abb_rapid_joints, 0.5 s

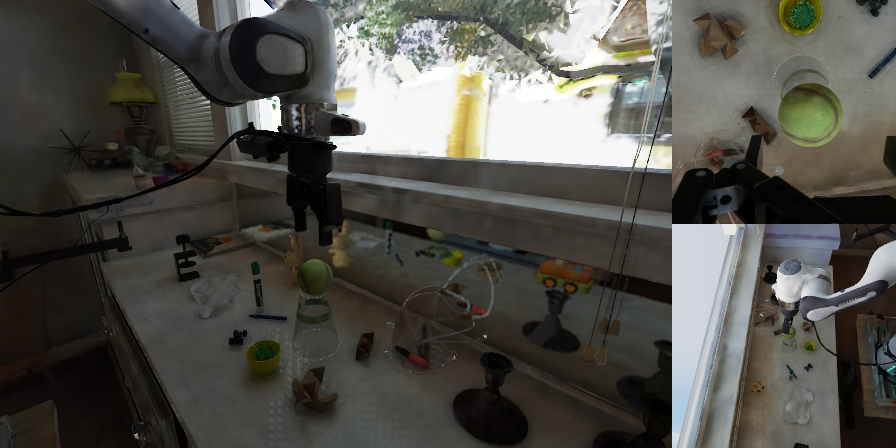R joints 0 -3 -1 -122 -1 119 9, 529 -13 213, 0 0 -100, 16 99 0, 88. Camera 208 -444 396, 63 72 -28, 75 -66 -2
MoveAbsJ [-0.2,-2.5,-1.2,-122.2,-0.8,119.5,9.4], vmax, fine, tool0;
g_MoveTo 87.6;

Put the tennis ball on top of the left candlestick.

MoveAbsJ [-0.3,-1.9,-1.2,-121.8,-0.4,119.8,9.6], vmax, fine, tool0;
